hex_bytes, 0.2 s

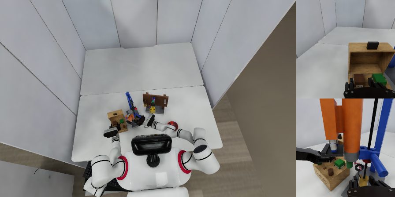R -123 1238 515, -79 43 44, 49 1 87, 35. L -295 1243 466, -23 53 82, 96 0 28, 43. Camera 1326, -2 87 50, 100 2 0

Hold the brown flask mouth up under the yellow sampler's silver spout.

7D38037A980480A8046577F47F786C8047FC7F156D
